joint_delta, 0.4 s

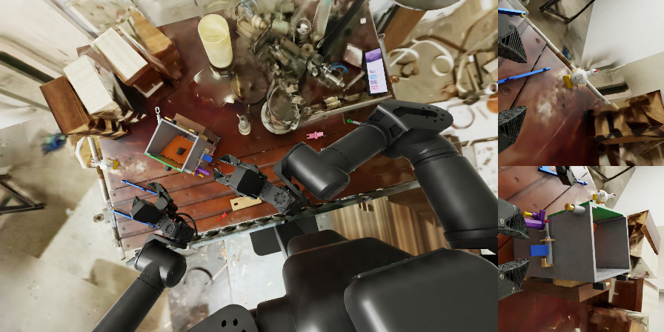R joints -66 -12 82 -123 -103 28 -70, 319 234 187, 51 63 -58, 74 -67 -7, 26. L joints -45 108 -101 -137 79 -25 71, 299 550 93, 59 65 -48, 59 -75 -29, 54. Camera 288 136 700, 1 1 -100, -25 -97 -1

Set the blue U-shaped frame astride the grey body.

R480496517499494480505501 L452559512448812461369501
